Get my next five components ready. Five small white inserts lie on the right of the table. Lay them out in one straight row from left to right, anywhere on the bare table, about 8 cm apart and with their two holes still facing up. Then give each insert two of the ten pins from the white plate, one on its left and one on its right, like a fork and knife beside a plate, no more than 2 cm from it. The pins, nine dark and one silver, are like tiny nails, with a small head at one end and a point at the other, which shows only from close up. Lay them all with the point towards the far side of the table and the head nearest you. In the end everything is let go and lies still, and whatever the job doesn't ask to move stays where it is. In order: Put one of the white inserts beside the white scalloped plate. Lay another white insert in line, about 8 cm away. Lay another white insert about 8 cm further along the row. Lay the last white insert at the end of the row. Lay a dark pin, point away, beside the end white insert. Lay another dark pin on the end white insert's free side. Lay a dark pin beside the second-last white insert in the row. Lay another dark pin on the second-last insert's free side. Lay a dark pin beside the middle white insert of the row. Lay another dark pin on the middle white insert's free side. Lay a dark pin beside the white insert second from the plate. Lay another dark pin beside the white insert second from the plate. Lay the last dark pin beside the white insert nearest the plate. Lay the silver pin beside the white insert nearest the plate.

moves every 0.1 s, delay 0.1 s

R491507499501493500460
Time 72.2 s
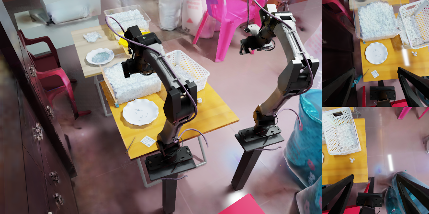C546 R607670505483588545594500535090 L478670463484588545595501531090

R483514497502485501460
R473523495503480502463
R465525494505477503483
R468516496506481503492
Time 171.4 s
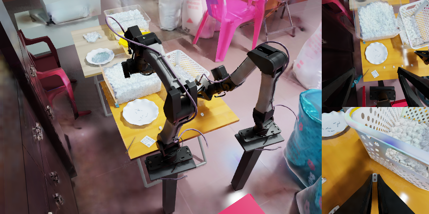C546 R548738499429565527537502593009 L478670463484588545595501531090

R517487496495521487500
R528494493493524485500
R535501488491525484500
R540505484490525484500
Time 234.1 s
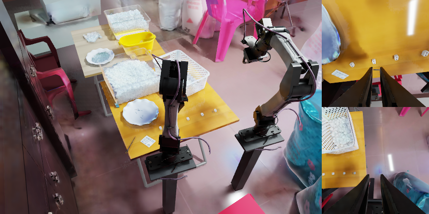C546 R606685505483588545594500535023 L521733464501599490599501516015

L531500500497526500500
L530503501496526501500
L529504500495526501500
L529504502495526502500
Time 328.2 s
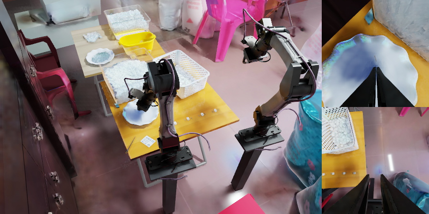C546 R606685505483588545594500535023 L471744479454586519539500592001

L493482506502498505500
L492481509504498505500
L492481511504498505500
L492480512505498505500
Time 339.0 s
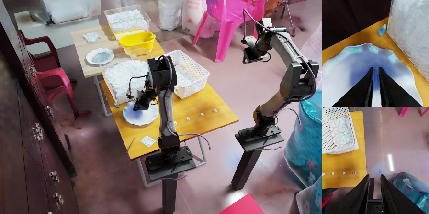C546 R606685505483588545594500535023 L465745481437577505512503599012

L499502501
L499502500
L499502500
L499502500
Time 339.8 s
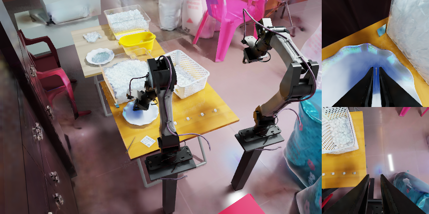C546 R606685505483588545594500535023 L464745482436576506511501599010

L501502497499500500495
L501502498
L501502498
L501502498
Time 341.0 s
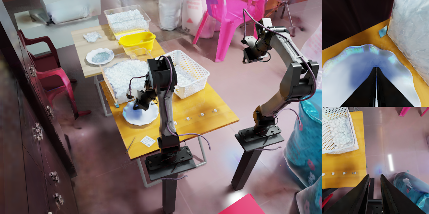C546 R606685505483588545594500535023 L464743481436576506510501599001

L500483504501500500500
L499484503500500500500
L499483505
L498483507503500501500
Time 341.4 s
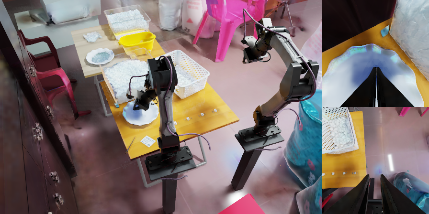C546 R606685505483588545594500535023 L465743479436577503510504599001

L498483509504500501500
L498483510505500501500
L498483510505500501500
L497483510505500501500
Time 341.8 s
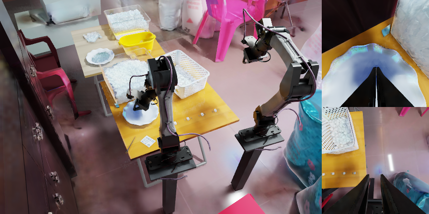C546 R606685505483588545594500535023 L465743479437577502510505599001

L498485510505500501500
L499489507504501501500
L500496503
hold
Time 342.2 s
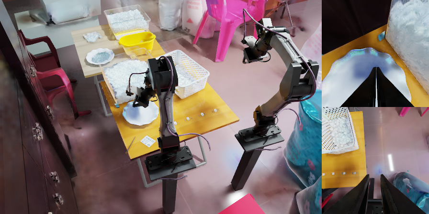C546 R606685505483588545594500535023 L464739482436576506510501599001

L500502498
L500502498
L500502498
L501502498
L501502498
L501502499
hold
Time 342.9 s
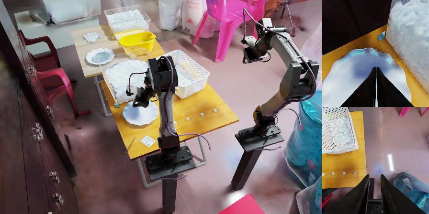C546 R606685505483588545594500535023 L464739481436576506510501599001

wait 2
L504495495500496499500
L508490490500491499500
L516488482500488500500
L523487476501486500500
L525490471501484501500
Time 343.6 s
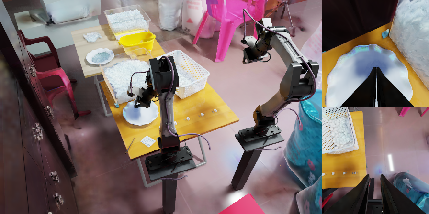C546 R606685505483588545594500535023 L468738479437578503505501600001

L524495466500483502500
L515500469498486502500
L511506471497486502500
L508508476498486503500
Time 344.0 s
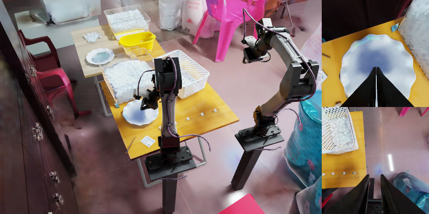C546 R606685505483588545594500535023 L475737472438578497494499600001

L507508480498488503500
L504513484497492502500
L501516486495494502500
L499516488494496502500
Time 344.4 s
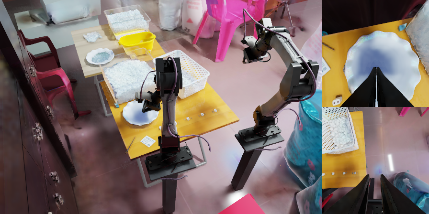C546 R606685505483588545594500535023 L478738469438578493485497599001

L499515491495497502500
L498514492496498502500
L498514493497498502500
L498514493497499502500
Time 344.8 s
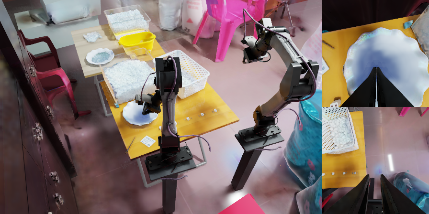C546 R606685505483588545594500535023 L478741468438578491483498599001

L498513494497499502500
L498511494496499502500
L498508494496499502500
L498507493496499502500
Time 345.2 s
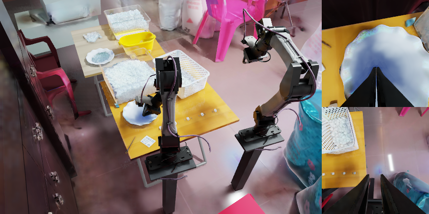C546 R606685505483588545594500535023 L478743468438578492483497599001

L498506493496499502500
L498506493495499502500
L498505493495499502500
L499504493496499502500
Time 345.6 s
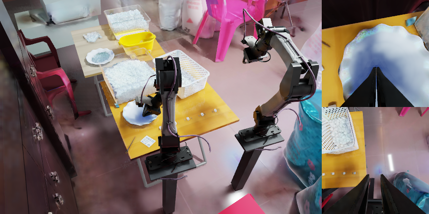C546 R606685505483588545594500535023 L478744468438578491483498599001

L499501495497499501500
L500499497
L500500498
hold
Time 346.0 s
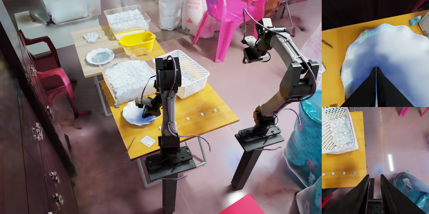C546 R606685505483588545594500535023 L477745466437577488482500598001

hold
L500499502
L500499503
L500499502
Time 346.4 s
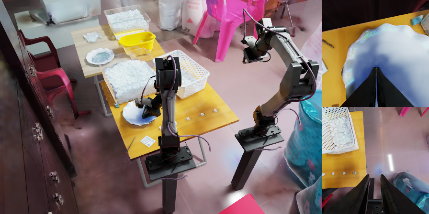C546 R606685505483588545594500535023 L477745466437576487482501598001

hold
hold
hold
L501496504502500500509
L501491507504500500509
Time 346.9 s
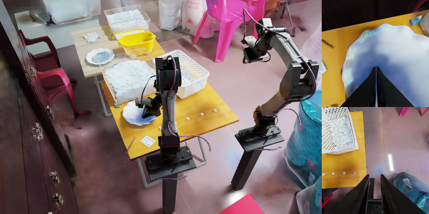C546 R606685505483588545594500535023 L477745466437577488482501598002

L501486509506500500507
L501481510507500500500
L501481506505500500500
L501483502502500500500
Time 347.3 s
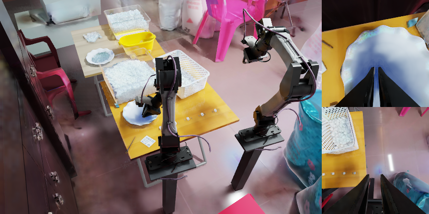C546 R606685505483588545594500535023 L477743468437577489482499598008

L500488497499507498500
L498491493498513497500
L498492493498514497500
L499495499500518495500
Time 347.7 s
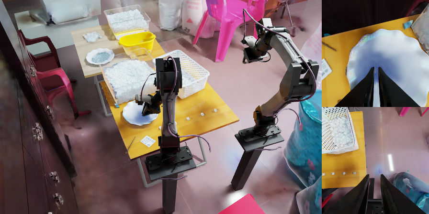C546 R606685505483588545594500535023 L477740467437577492488501599008

L500498505501522494500
L501500506502525492509
L502499509502528492509
L502499512503529492500
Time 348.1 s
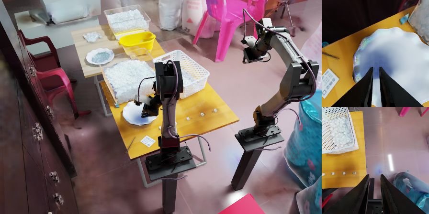C546 R606685505483588545594500535023 L477739464439579501507504600015

L503499514503530492500
L504499514502530492500
L504498515502531492500
L504498515502531492500
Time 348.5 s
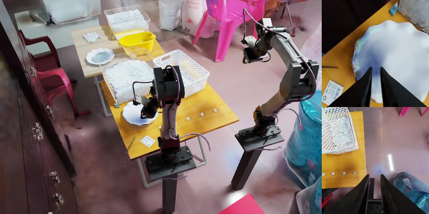C546 R606685505483588545594500535023 L477740464447584512532506595017

L505498513502532492500
L506497514502532492500
L506497514503533493500
L506496514503533493500
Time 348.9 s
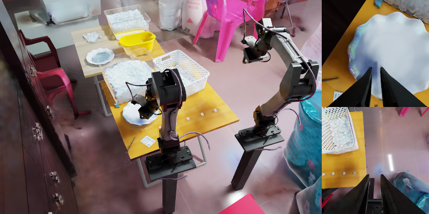C546 R606685505483588545594500535023 L476741464459589521556506583017

L507496513503533494500
L507495514502533494500
L507495513502533495500
L506494513502533495500
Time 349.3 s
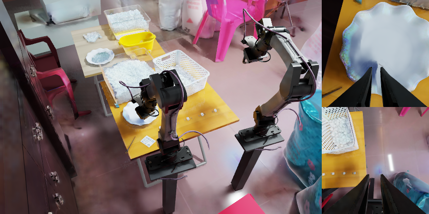C546 R606685505483588545594500535023 L477742464472592526576505565017

L506493514502533495500
L505492515502533496500
L505494514502532496500
L506496512501532496500
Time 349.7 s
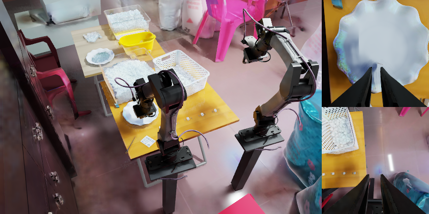C546 R606685505483588545594500535023 L477741465483594528591504542017

L506496511500532496500
L506495511500532496500
L505495510500532497500
L505496509500532497500
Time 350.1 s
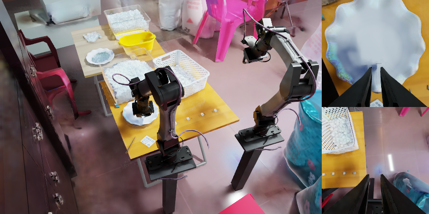C546 R606685505483588545594500535023 L477742465494596526599502516017

L506497507500532497500
L506497507500531497500
L506497507500531497500
L506496508500531498500
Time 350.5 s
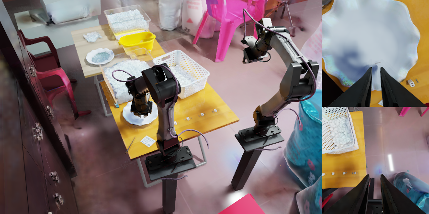C546 R606685505483588545594500535023 L478742465502598520599501487017

L506497508500531498500
L506497507500531498500
L507498506500531498500
L506498506500531499500
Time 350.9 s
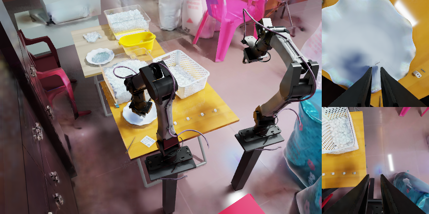C546 R606685505483588545594500535023 L478742466506599514592500461017

L505498505500530499500
L505498505499530500500
L505498505499530501500
L505499505499531501500
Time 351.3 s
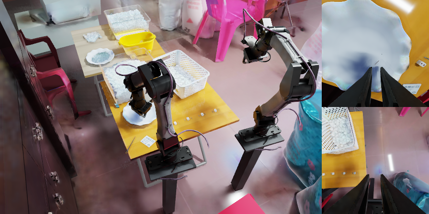C546 R606685505483588545594500535023 L478742466508599507578499437017

L504499504499530501500
L503499504500530502500
L503499504500530502500
L503499504500530502500
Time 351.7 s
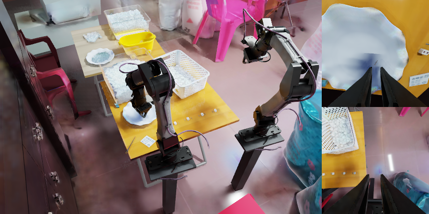C546 R606685505483588545594500535023 L478742466505600501558498418017

L503500505500530502500
L503500505500530502500
L503500504501530503500
L503500505501522501500
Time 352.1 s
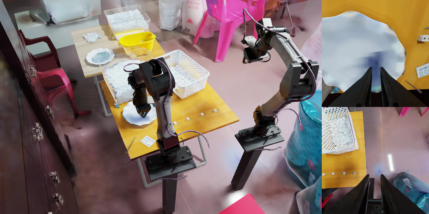C546 R606685505483588545594500535023 L478742466501600497533497406017

L502500505502514500500
L503500505503507498500
L503500505503504498500
L504499505503503497500
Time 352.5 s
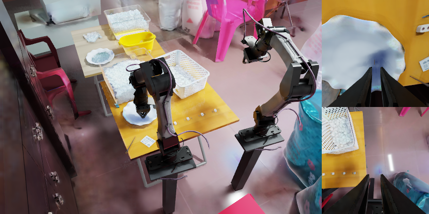C546 R606685505483588545594500535023 L478742466498600496520496402017

L504500505503502497500
L504500505503501497500
L504500505503501497500
L503500504503500498500
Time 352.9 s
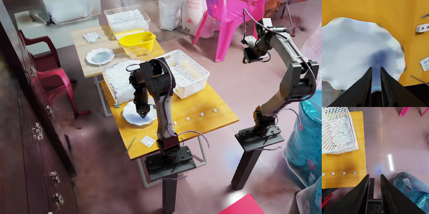C546 R606685505483588545594500535023 L478742466499600497518497402017

L502500503
hold
hold
hold
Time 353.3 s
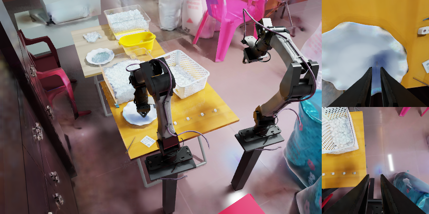C546 R606685505483588545594500535023 L479742467500600499518499402017

hold
L500500498
L500499498
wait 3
L500504499
L500508498
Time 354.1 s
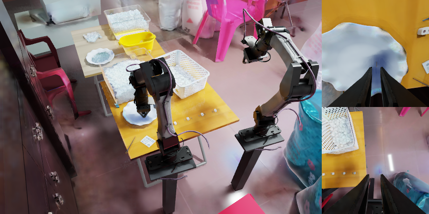C546 R606685505483588545594500535023 L479742467501600499518499402017

L499512497
L497513498
L497511500
L497509501
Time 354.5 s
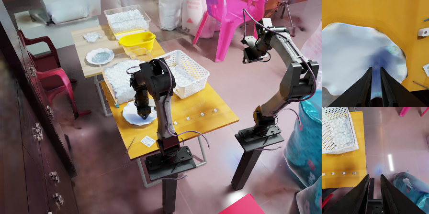C546 R606685505483588545594500535023 L479745466501600499518499402017

L497507501
L498507500
L498507499
L498507498
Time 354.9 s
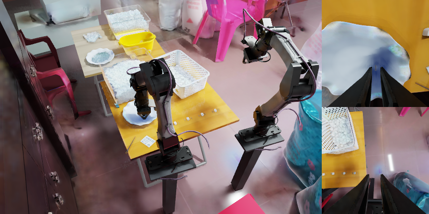C546 R606685505483588545594500535023 L479745467500600500518500402017

L499506498
L499503499
L499501500499501500495
L499501500499501500495
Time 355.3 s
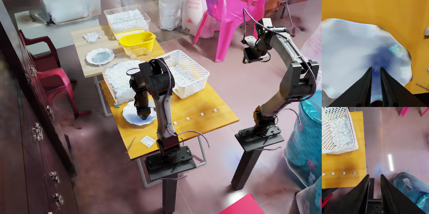C546 R606685505483588545594500535023 L479746466500600500518500402016

L500501499499501500495
L500501498499500500495
L500501498499500500495
L500501498499500500495
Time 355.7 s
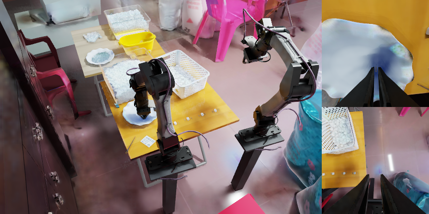C546 R606685505483588545594500535023 L479746467500600500517500402006

L500501498
L500501498
L500501498
L500501498
L498495502501500501500
L496489507503500502500
L494482510504500503500
L493475514506500503500
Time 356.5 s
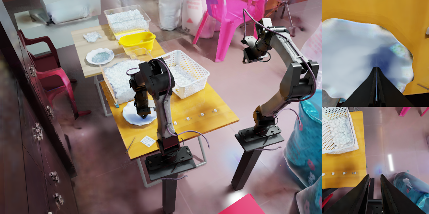C546 R606685505483588545594500535023 L479746467500600500517500402001

L494476511505500502500
L497478507503500502500
L500481502502500501500
L501482500501500501500
